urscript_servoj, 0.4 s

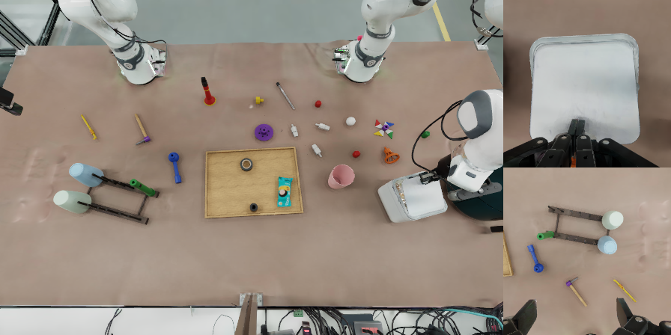R joints 2 1 -3 -82 0 80 3, 537 -529 501, -8 -1 -100, -4 -100 1, 85. L joints 13 15 -9 -114 6 131 -12, 599 588 170, -1 3 -100, 22 -97 -3, 0. Camera 829 28 933, -34 -2 -94, 0 100 -2
servoj([0.0345, 0.0181, -0.0557, -1.4336, 0.0076, 1.3973, 0.0552]) # right
rq_move(0) # right
servoj([0.2182, 0.2649, -0.1562, -1.9888, 0.1006, 2.2813, -0.2038]) # left
rq_move(254) # left

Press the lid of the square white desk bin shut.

servoj([0.2219, 0.2703, -0.1596, -2.0506, 0.0702, 2.3503, -0.2261]) # left
rq_move(255) # left
